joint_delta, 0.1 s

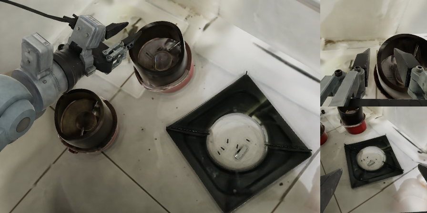R joints -126 54 45 123 20 -8 -21, 246 -244 255, 65 41 -64, 54 -84 0, 101. L joints 68 -69 -8 -88 -14 16 5, 509 92 156, 76 -38 -53, -44 -90 0, 33. Camera 182 -157 861, 25 21 -94, 22 -96 -16

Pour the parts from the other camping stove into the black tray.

L499498501501501499499501
